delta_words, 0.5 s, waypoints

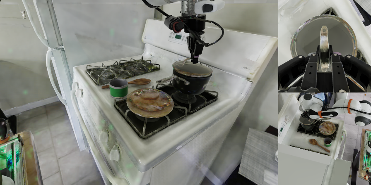R 239 180 557, 25 97 -1, -3 0 -100, 20. Camera 354, 2 53 84, 100 -4 0

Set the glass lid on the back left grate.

R left 57 up 36 away 81 ccw 21 close 19
